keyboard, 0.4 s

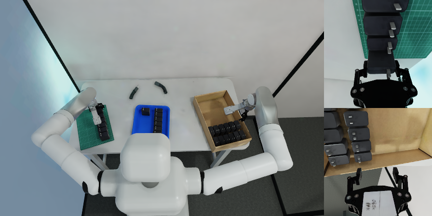R 480 1050 616, -2 98 21, -23 -21 95, 69. L -436 1132 698, -9 96 27, -94 0 -33, 56. Camera 1218, 0 85 53, 100 0 0

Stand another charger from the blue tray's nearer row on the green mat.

L> d1 f24 s1 z13
